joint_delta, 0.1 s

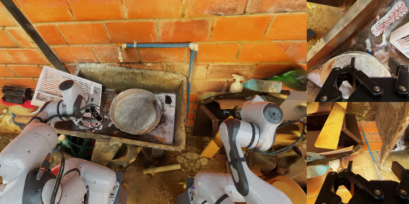R joints -4 -63 -7 -160 -3 126 -8, 349 -363 406, 48 0 -87, 1 100 1, 89. L joints -12 -35 30 -157 10 128 51, 357 384 240, 8 -14 -99, 70 71 -4, 78. Camera -109 21 1187, 53 2 -85, 7 -100 2

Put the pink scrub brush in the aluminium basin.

L454610532536527525607501
